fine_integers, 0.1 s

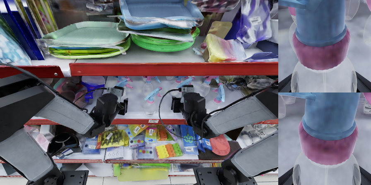R 343 -208 72, 94 -1 -35, 0 -100 2, 61. L 345 97 69, 91 -23 -36, -26 -97 -3, 62. Camera -78 11 546, 70 -1 -71, -2 -100 0
34316,-20773,7167,25675,170,17768,6145,34456,9721,6872,24654,-3443,17055,6151

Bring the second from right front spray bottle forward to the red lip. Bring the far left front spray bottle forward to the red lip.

30241,-22332,6321,25396,-746,17202,5123,30812,10817,7144,24848,-3171,17052,5040
